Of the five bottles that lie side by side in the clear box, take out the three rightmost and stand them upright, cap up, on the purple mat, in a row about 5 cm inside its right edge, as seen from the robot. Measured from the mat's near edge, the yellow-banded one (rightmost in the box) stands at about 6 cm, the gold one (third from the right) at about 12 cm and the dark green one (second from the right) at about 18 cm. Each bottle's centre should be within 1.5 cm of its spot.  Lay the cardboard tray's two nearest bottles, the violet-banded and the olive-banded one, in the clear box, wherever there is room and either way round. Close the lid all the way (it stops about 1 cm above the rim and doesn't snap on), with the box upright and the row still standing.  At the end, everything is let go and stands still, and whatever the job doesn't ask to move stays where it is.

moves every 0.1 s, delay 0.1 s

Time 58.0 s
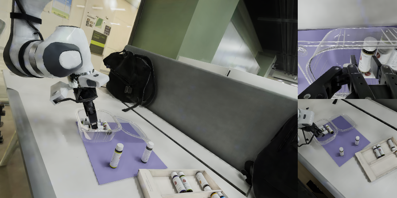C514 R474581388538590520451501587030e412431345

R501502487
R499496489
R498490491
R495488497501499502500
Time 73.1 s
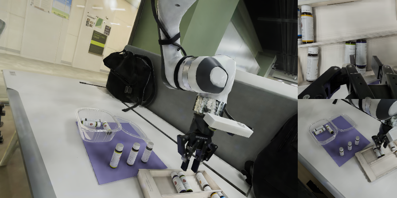C514 R559571347503598478402498479033e469434328

R504509504505501500500
R503507505504500499500
R502505505503500499500
R502505505503500499500
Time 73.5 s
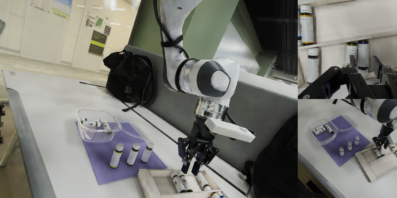C514 R560572347502598480402498480033e471435327

R501505505
R501504503
R501503501
hold
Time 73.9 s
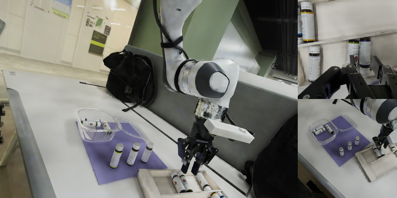C514 R560573348503598483402499480033e471435327

hold
hold
hold
R499510500500499500530
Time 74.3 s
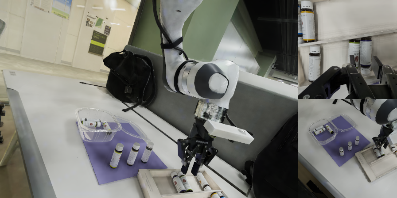C514 R560573349503598483402499480033e471436327

R498519500500499500530
R498525500500499500527
R498526500500500500518
R499521500500500500509
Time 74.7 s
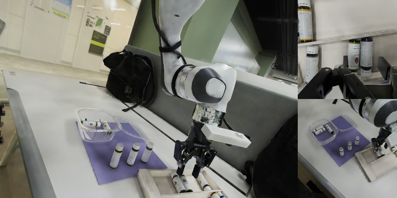C514 R560578348503599483402499479057e472438328

R501516501
R502512502
R503511503
R503510503
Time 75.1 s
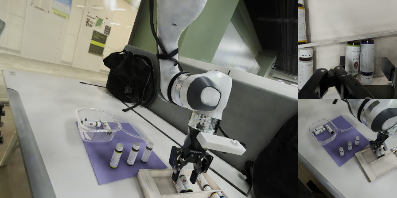C514 R559583348503599483402499479062e474441329

R502509502
R502509502
R502510502
R502507502
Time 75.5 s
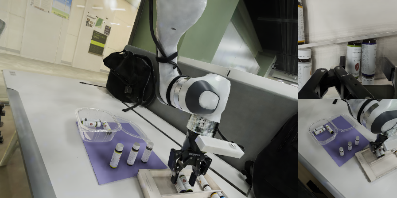C514 R559585348503599483402499479062e475442329

R502505502
R502503502
R502501502
R502501502
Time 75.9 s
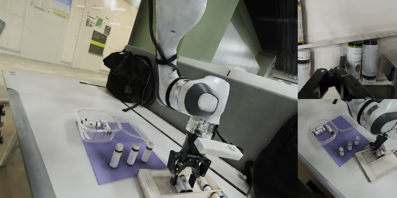C514 R559587348503599483402499479062e475443330

R501501502
hold
hold
hold
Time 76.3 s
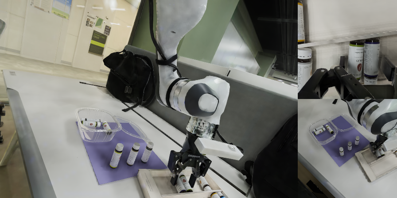C514 R560587349503599483402500478062e476444330

hold
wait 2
R499499499499500500460
R499499499499500500460
R499499499499500500460
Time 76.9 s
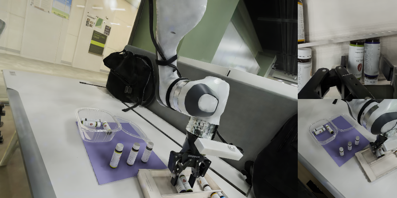C514 R560587349503599483402500478055e476444330

R499499499499500500460
R499499499499500500460
R499500499499500500460
R499500499499500500460
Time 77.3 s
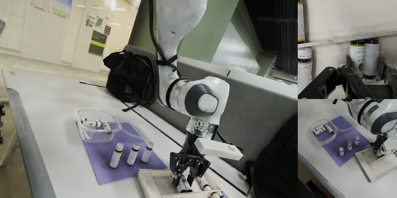C514 R560587349503599483402500478044e476444330

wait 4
R497493500
R496486500
R491465501499498500490
R487445502500496500490
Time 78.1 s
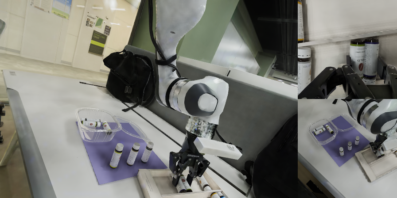C514 R559587349503598482402499478043e475443330

R478432506500489501490
R468428509500482501490
R457439510500478502490
R450452509500476503490
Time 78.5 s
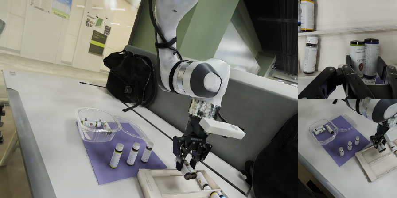C514 R557572353505598481405499469043e469434328

R453467505501479503490
R452477505501479503490
R451482508501478502490
R457485509501480501490
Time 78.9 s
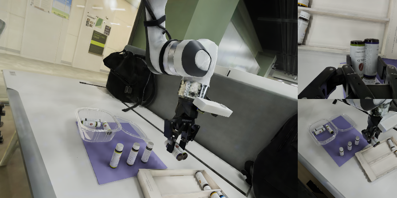C514 R545563356506598480413496452043e461424325

R455486512502479501490
R454487514503478501490
R459488512503480501490
R458490513503479500490
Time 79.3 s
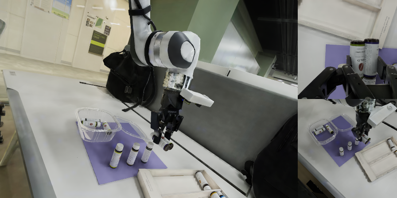C514 R532562361508598480423493437043e455420323

R456491514503478500490
R460492513503480500490
R457493514503479501490
R457493514503478501490
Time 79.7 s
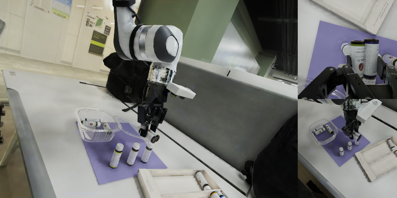C514 R521562365510598481435492424043e450417322

R461493513503480501490
R460495514503479501490
R458496515503478501490
R462496513503479501490
